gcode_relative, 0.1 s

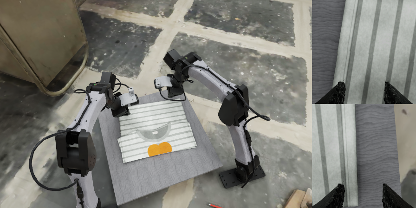R 435 -117 142, 15 22 -96, 98 -12 13, 43. L 403 109 128, 11 -42 -90, -99 -7 -9, 42. Camera -118 107 939, 53 -15 -83, -27 -96 0

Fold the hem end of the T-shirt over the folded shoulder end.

T1 G91 G1 X1.5 Y-0.1 Z-1.4 A0.1 B0.1 C0.0 S43.4
T2 G91 G1 X5.4 Y-0.8 Z-1.8 A-0.3 B0.5 C-0.6 S43.4
